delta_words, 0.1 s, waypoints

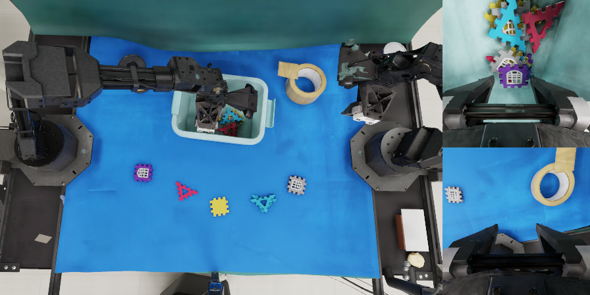R 317 629 257, -21 98 5, 19 -1 98, 60. L -28 779 269, -12 99 -4, -8 -5 -100, 60. Camera 819, 2 98 21, 100 -2 0

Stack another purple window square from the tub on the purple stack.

R left 1 down 1 tipnear 1 open 1 L up 1 tipaway 0 close 22
